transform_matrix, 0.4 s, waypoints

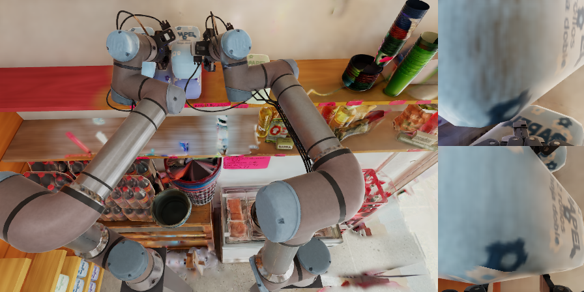R 660 44 534, 74 34 -58, 62 -1 78, 53. L 652 173 546, 77 -23 -59, 61 -2 80, 0. Camera -160 0 1096, 57 0 -82, -2 -100 -1
right matrix: -0.254 0.622 0.741 0.660 0.942 -0.014 0.336 0.044 0.219 0.783 -0.582 0.534; gripper: 0.053
left matrix: 0.189 0.606 0.773 0.652 0.974 -0.016 -0.225 0.173 -0.124 0.795 -0.594 0.546; gripper: 0.000

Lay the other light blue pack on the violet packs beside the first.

right matrix: -0.264 0.618 0.740 0.664 0.938 -0.014 0.346 0.049 0.225 0.786 -0.576 0.534
left matrix: 0.200 0.609 0.768 0.656 0.971 -0.020 -0.237 0.168 -0.129 0.793 -0.596 0.542
